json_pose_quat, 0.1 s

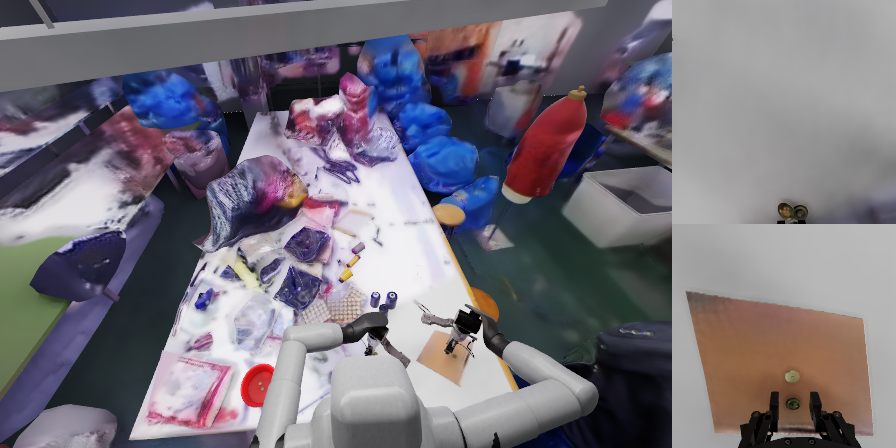R 315 -427 61, 0 0 -100, 79 -61 0, 29. L 345 -99 10, 0 0 -100, -72 70 0, 12. Camera -42 59 1247, 70 -4 -72, -8 -100 -3
{"right": {"position": [0.315, -0.427, 0.061], "rotation": [0.000, 0.898, 0.440, 0.000], "gripper": 0.029}, "left": {"position": [0.345, -0.099, 0.010], "rotation": [0.001, 0.389, -0.921, 0.000], "gripper": 0.012}}

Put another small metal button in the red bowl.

{"right": {"position": [0.316, -0.428, 0.061], "gripper": 0.030}, "left": {"position": [0.345, -0.098, 0.011], "rotation": [0.001, 0.389, -0.921, -0.003], "gripper": 0.000}}
